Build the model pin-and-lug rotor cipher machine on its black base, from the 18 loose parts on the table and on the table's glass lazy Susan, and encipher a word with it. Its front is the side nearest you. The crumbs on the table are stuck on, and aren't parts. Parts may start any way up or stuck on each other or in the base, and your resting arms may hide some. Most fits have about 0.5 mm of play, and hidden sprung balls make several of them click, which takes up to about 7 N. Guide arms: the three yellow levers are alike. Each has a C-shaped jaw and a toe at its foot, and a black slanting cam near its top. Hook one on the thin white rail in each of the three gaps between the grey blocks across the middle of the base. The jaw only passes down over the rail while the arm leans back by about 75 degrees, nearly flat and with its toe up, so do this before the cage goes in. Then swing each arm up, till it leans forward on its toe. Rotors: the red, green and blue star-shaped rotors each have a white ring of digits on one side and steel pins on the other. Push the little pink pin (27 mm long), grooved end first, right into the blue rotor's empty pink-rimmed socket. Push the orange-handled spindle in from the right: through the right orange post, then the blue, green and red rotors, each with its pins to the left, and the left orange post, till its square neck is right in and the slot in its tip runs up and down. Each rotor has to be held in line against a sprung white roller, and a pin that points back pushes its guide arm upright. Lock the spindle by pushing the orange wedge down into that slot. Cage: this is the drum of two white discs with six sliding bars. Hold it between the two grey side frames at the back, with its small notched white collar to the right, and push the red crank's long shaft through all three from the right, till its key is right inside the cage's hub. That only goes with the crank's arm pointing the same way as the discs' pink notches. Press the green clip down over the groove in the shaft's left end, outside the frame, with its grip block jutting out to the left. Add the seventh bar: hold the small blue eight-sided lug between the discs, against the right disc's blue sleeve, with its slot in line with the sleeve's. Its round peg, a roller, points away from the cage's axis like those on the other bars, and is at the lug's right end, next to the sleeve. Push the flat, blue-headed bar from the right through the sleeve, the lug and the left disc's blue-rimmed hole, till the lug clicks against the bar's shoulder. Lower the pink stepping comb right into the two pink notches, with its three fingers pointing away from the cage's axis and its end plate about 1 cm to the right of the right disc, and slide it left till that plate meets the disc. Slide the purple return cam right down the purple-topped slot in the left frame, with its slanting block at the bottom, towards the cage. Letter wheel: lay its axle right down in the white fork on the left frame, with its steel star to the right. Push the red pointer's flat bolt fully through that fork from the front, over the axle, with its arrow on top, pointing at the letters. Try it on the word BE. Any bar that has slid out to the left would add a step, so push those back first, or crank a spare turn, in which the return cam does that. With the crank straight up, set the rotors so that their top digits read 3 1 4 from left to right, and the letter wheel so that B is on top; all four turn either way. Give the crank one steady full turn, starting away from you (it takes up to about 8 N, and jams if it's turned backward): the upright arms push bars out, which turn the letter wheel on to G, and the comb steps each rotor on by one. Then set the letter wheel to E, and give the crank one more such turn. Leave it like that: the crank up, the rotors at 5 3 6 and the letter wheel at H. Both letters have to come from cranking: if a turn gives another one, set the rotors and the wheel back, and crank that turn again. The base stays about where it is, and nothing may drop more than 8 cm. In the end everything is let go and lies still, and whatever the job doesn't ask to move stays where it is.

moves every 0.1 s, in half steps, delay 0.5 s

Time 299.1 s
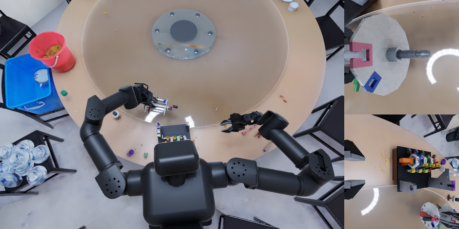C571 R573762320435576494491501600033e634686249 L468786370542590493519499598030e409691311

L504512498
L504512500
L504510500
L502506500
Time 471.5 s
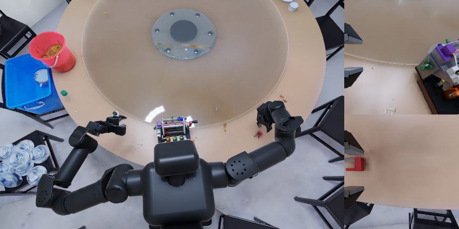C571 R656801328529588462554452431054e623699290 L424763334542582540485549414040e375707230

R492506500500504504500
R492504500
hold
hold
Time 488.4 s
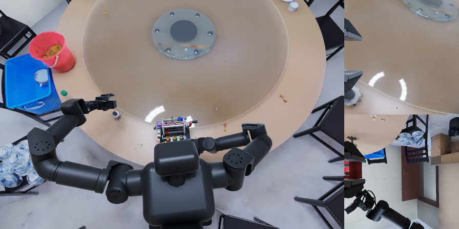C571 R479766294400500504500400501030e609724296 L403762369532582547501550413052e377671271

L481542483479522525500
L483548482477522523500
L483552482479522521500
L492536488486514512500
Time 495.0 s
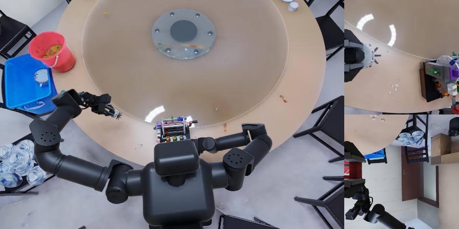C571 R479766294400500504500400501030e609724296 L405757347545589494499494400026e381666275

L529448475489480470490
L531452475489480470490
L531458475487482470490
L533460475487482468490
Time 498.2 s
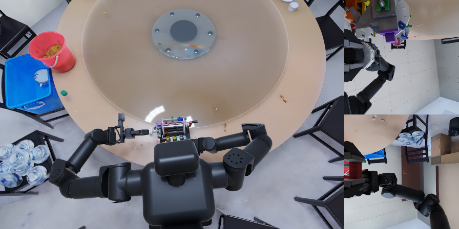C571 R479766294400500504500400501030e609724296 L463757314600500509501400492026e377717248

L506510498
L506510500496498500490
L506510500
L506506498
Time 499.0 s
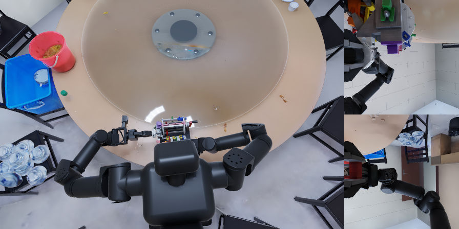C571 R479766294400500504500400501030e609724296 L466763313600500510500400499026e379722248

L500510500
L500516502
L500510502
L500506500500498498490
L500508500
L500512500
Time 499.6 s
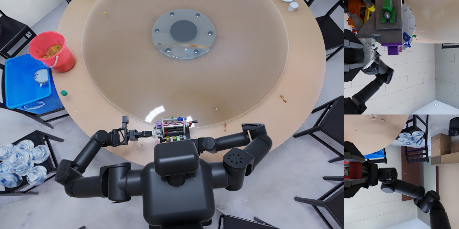C571 R479766294400500504500400501030e609724296 L466764313599500510500400500026e380723248

L498512500
L498512502
L498512502
L498506500
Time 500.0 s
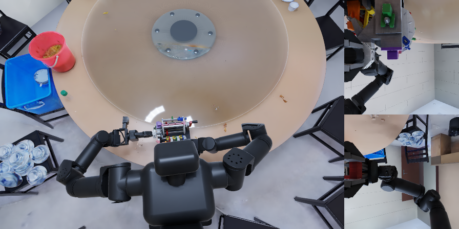C571 R479766294400500504500400501030e609724296 L466766313599499511499400500026e381724248

hold
hold
hold
hold
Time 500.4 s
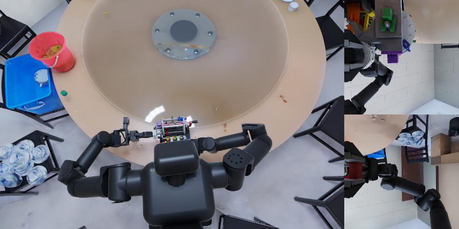C571 R479766294400500504500400501030e609724296 L466768313599499511499400500026e381725248

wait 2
L498506500
L498510500
L498512500
L498514500
L498516500
L498512500
L498506500
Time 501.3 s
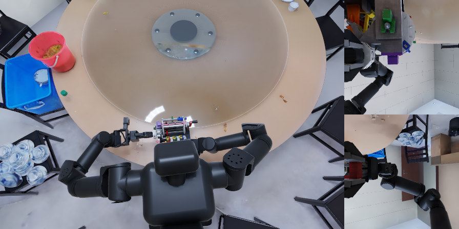C571 R479766294400500504500400501030e609724296 L466769313599499511499400499026e382726248

hold
hold
hold
hold
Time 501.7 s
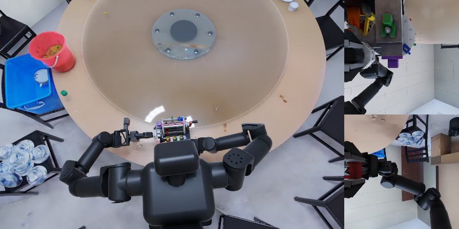C571 R479766294400500504500400501030e609724296 L466770313599499511499400500026e382727248

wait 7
R500502506
R500502514502502500490
R498500512
R498500510
R498500510
R500498508
R498498506
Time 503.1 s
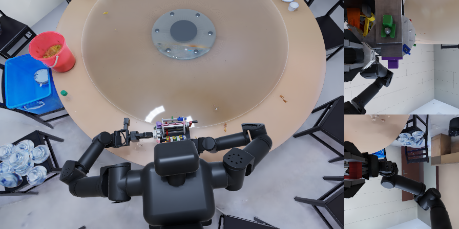C571 R479766294400500504500400501030e608724296 L466771313599499511499400500026e382727248

R498500508
R498500510
R498498512
R500498508
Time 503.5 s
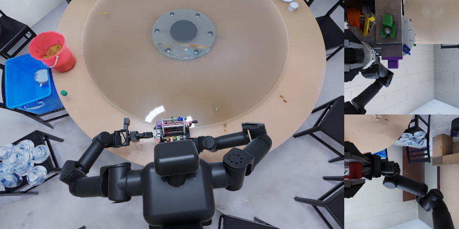C571 R479766296400500505500400501030e608724296 L466771313599499511499400500026e382727248

hold
hold
hold
hold
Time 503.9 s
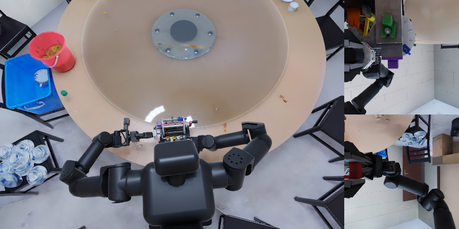C571 R478766298400500505500400501030e608723297 L466771313599499511499400500026e382727248

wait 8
R496500506502502494490
R494500512502506490490
R496498514500504494490
R498498512500502496490
R496500514
R497500518
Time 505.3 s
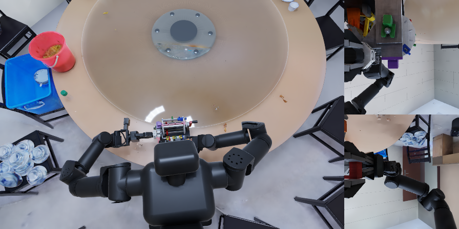C571 R478766299400501505499400500030e608723297 L466771313599499511499400500026e382727248

R497500522502502496490
R499500526
R499500526
R499500524504504498490
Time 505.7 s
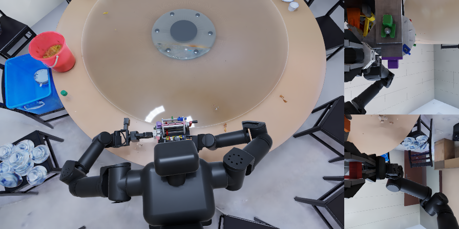C571 R478766300400505506495400501030e608722297 L466771313599499511499400500026e382727248

R499500524504506498490
R501500524504506498490
R501500524504506500490
R501500524504506500490
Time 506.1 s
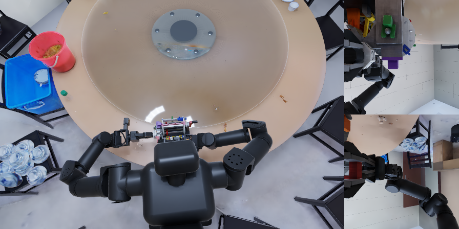C571 R478766300400507505493400501030e608722298 L466771313599499511499400500026e382727248

R501500524504506500490
R501500524504506500490
R501500524504504500490
R501500524504504498490
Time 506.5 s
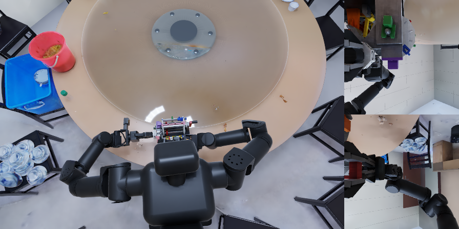C571 R477766300400507505493400501030e608722298 L466771313599499511499400500026e382727248

R501500524504506498490
R501500522502506498490
R501500522502506500490
R501500522504506500490
R501500522504506500490
R501500522504504500490
R501500522
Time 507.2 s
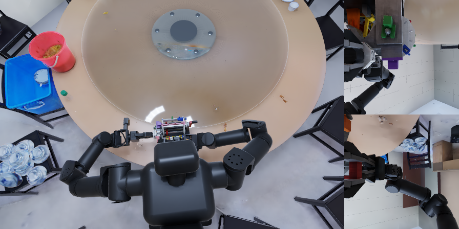C571 R477766300400507505493400501030e608722298 L466771313599499511499400500026e382727248

R501500522504506498490
R501500522502506498490
R501500522
R501500522
R501500522
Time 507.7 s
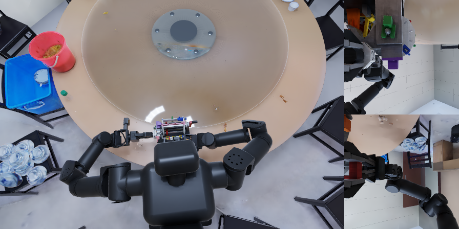C571 R477766300400507505493400501030e608722298 L466771313599499511499400500026e382727248

R501500518
R500500514502502500490
R502500510
R502500506
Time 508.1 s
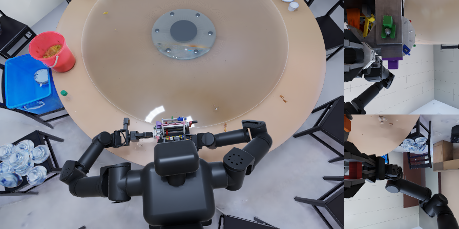C571 R477766300400507505493400501030e608722298 L466771313599499511499400500026e382727248

R502500502500500500490
R502500500
hold
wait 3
R500502502500500500514
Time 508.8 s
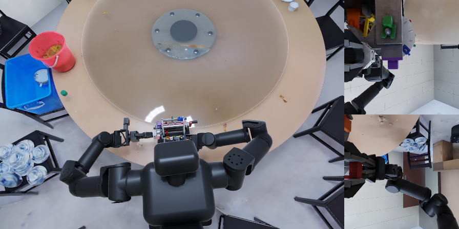C571 R478766300400507505493400501030e608722298 L466771313599499511499400500026e382727248

R500502502500500500507
R500502500500500500505
hold
hold
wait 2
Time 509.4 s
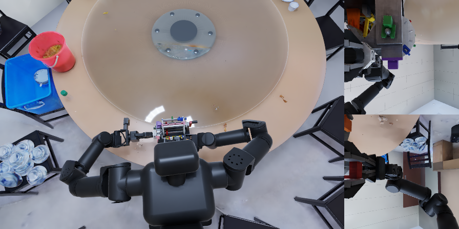C571 R478766301400507505494400501034e608722298 L466771313599499511499400500026e382727248

hold
R500500490
R502500484
R501500482
R502500490
R502502492500502498500
R502504492
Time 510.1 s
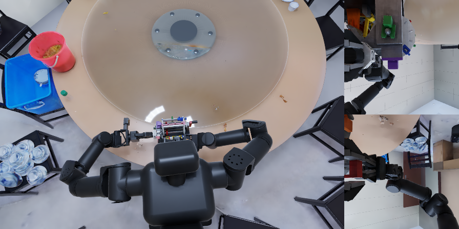C571 R478766301400507505494400501037e608722298 L466771313599499511499400500026e382727248

R502504488500504498500
R502504488500504496500
R502504486
R502502494500502498500
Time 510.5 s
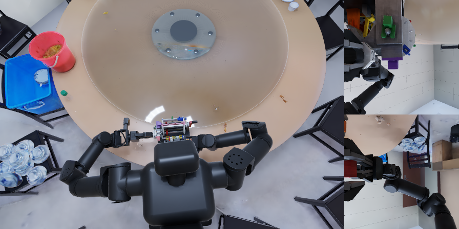C571 R478766298400507505493400501037e608722297 L466771313599499511499400500026e382727248

hold
hold
hold
hold
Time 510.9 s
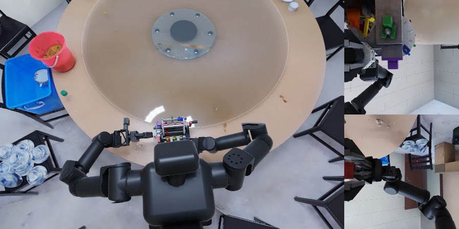C571 R478767296401509507491400501037e609723296 L466771313599499511499400500026e382727248

R500500498500500500463 L500502498
R500500500500500500463 L500504498
R500500500500500500476 L500502498
L500502498
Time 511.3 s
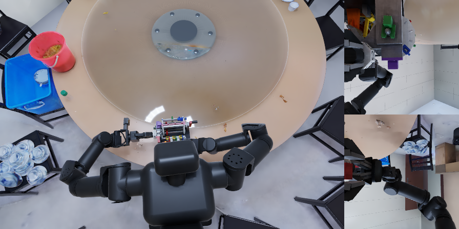C571 R478767296401509508491400501037e609723295 L466771313599499511499400500026e382727248

R498500504
R498500510
R496498512
R496496514
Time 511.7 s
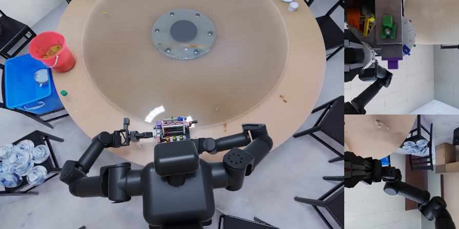C571 R478767295401509508491400501002e609723295 L466771313599499511499400499026e382727248

R498496510
R498496510
R498496512
R498496512
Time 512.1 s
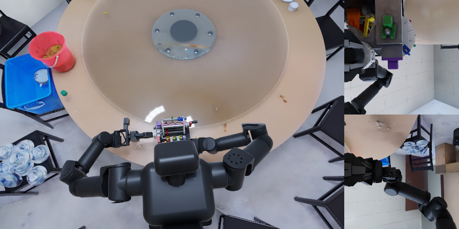C571 R478767296401510508490400501000e609723296 L466771313599499511499400499026e382727248

R498498506
hold
hold
hold
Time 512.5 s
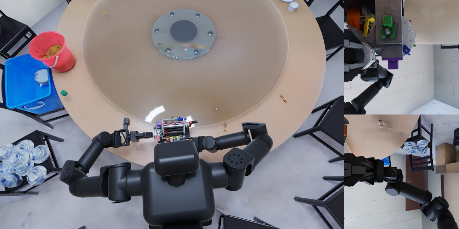C571 R478767298401510508490400501000e609723296 L466771313599499511499400499026e382727248

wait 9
R500500506
R500500512500502500500
R500498510
R500500510
R498500512
R498500512
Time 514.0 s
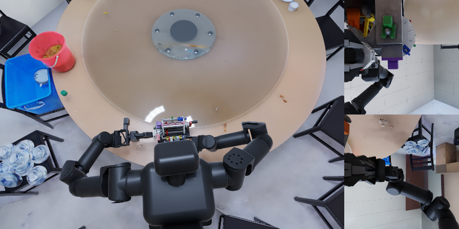C571 R478767299401509508491400501000e609722297 L466771313599499511499400499026e382727248

R500500510
R500500512500502500500
R500500510
R500500510
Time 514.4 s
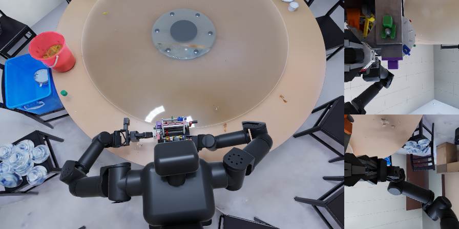C571 R478767301401509509491400501000e609722297 L466771313599499511499400499026e382727248

R502500510
R502500510
R502500510
R502500510
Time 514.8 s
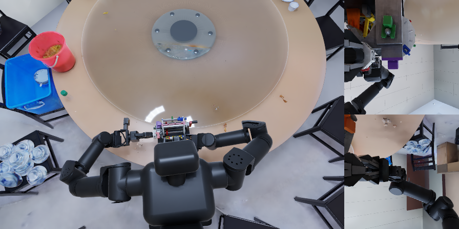C571 R477767302401509509491400501000e608722298 L466771313599499511499400499026e382727248

R502500510
R502500508
R500500508
R500500508
R500500508
R500500508
R500500508
R500500508
R512500496500500502500 L500502500498500500531
R522498483500498504500 L500500500498500500531
R548498485 L502496502500500498526
R566496486 L502494504502498498508
R558498494 L502494504
R556498494 L494494500
R564496494 L486494502
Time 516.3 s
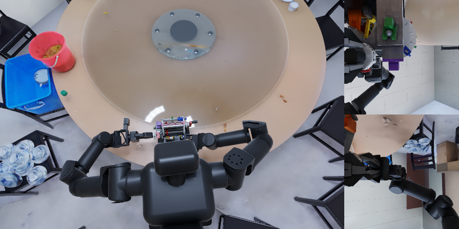C571 R479766302401508509492400501000e610721297 L466772313599500511500400500039e382727248

R572496498 L480498501
R548496497 L486500500
R546496499 L482498501
R558494500 L476496497
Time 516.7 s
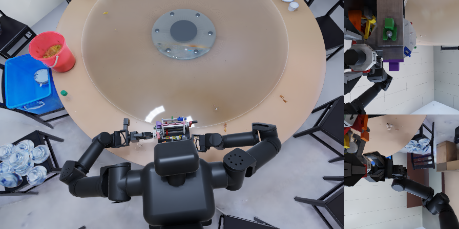C571 R490765302401507509493400501000e617715291 L466772313599500511500400500055e382727248

R570496508 L470498497
R548498505 L480498499
R544490511498504500500 L492498502
R552478514494506502500
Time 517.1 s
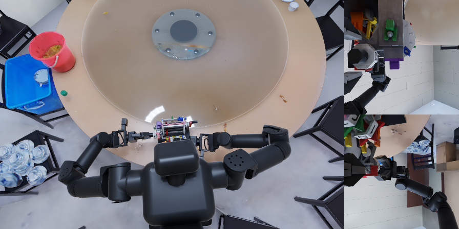C571 R502764302401507508493400501000e624708284 L463771312599499511499400500055e381725248

R551480518494506502500
R517468530488514504500
R487456540478522507500
R485468520486512506500
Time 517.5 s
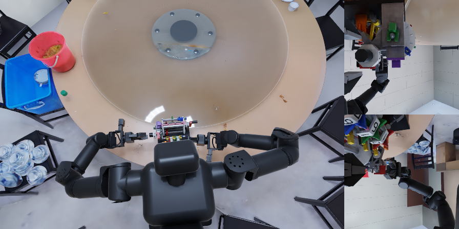C571 R514762304401507509493400501000e628702278 L458771312599500511500400500055e380723248

R482478515484512504500
R477478527472520503500
R475480521468520501500
R476488517468518499500
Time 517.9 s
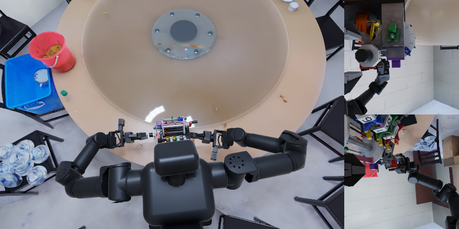C571 R521756310402506518496401510000e631697273 L458771312599500511500400500055e380723248

R480498507468516497500
R482506499468514495500
R484514490466512493500
R486520484464512491500
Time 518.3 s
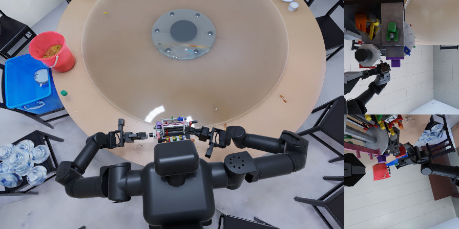C571 R517751317405507530501404527000e631697272 L458771312599499512499400500055e380723248

R487526476464510489500
R489530468466506489500
R493532460466504489500
R497536454464504487500
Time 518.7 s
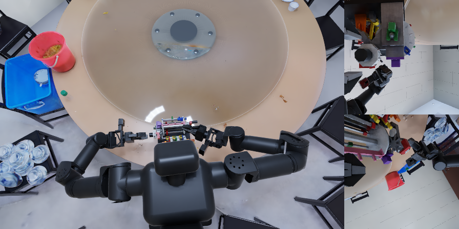C571 R514752320410519540503413549000e631696272 L458771312599499512499400500055e380723248

R498538448464504485500
R500538442466502485500
R502536440468502485500
R504532444472500487500
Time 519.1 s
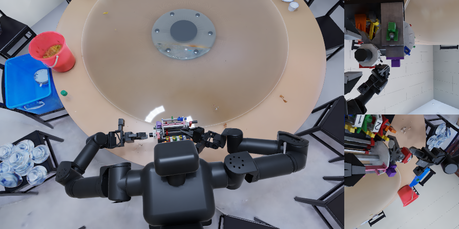C571 R512758316416537539501428570000e631697272 L458771312599499512499400500055e380723248

R503524454478498491500
R503524466482500493500
R501522472486498494500
R501518474490498496500
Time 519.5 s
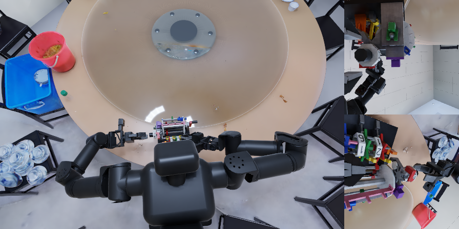C571 R513766307423556531496448586000e630697273 L458771312599499512499400500055e380723248

R503518478492500496500
R501516480492500496500
R499512482492498498500
R500508486494498498500
